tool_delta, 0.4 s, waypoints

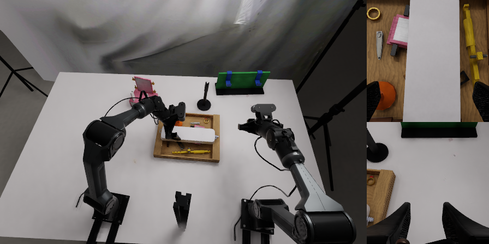R 286 725 426, -4 74 68, 100 3 2, 34. L -20 835 458, 48 87 -4, -6 -2 -100, 100. Camera 930, 0 86 51, 100 0 0

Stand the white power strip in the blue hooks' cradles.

R469506458497487501501 L501501501499500501500
